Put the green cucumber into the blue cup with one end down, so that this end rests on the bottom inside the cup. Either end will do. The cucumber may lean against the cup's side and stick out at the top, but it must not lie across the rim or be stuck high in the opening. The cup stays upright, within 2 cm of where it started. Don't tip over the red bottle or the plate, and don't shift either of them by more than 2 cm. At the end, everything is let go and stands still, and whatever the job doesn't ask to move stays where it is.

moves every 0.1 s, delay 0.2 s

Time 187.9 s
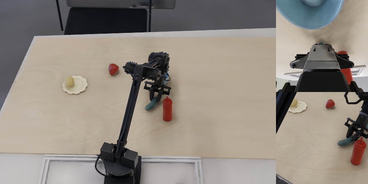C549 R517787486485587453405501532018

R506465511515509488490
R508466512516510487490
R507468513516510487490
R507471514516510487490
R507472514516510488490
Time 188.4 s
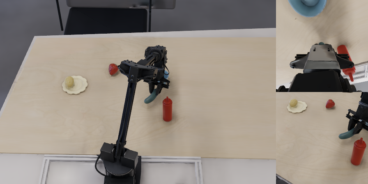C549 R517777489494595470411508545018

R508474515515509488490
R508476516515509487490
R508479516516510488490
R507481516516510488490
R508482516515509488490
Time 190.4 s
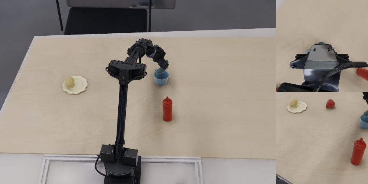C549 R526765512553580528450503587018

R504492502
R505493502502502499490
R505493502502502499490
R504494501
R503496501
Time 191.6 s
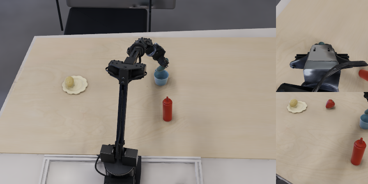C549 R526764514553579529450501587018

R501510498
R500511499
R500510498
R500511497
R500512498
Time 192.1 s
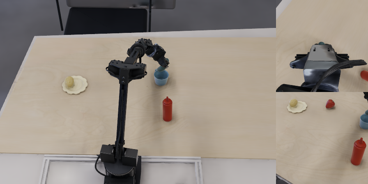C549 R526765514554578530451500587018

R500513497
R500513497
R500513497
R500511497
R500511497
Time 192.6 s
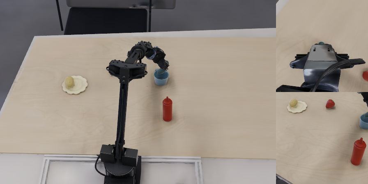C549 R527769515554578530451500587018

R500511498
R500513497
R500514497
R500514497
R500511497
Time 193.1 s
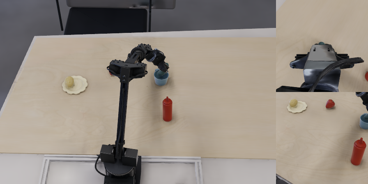C549 R527772515554578530451500587018

R500511496
R500511497
R500513497497500501490
R500514497
R500510497
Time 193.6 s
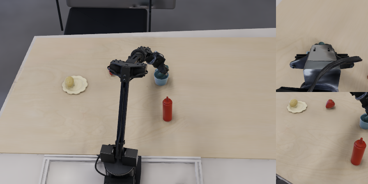C549 R527775515554578530451501587018

R500506497
R500504499
R501504498
R501503498
R500504499
R500503498
R500502498
hold
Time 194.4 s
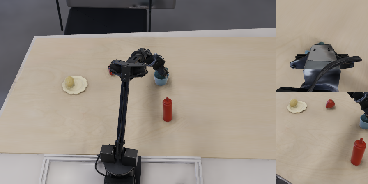C549 R527777514554579529451502587018

hold
hold
R501500500500500500522
R501500500500500500522
R500500500500500500515
hold
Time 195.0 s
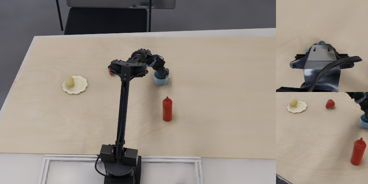C549 R527777514554579528451502587037

hold
hold
hold
R496488497500500500509
R492475496500500500509
R489462495501500500513
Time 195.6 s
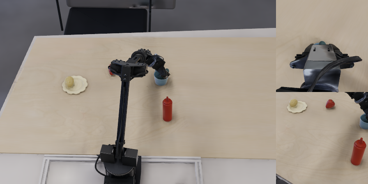C549 R527777514554579528451502587040

R487451497502500500509
R489466499502499500505
R491484503
R493495502
R494496502
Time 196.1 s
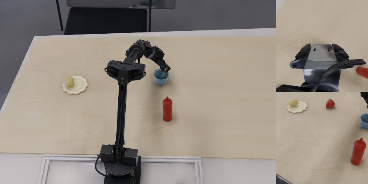C549 R525764511555579528452503588055

R494495502
R494496502
R496497501
R498498501
R498498501
hold
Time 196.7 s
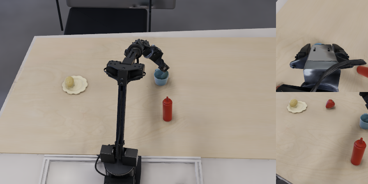C549 R524764511554579528451503587055

hold
hold
hold
hold
hold
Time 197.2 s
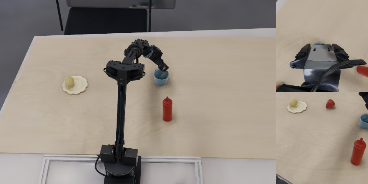C549 R524764511554579528451503587055

hold
hold
hold
hold
hold
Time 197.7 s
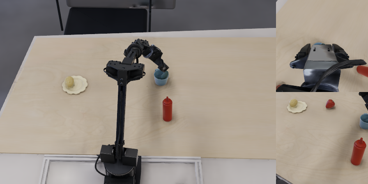C549 R523764511554579528451503587055

hold
hold
hold
hold
hold
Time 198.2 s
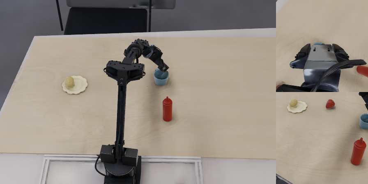C549 R523764511554579528451503587055

done
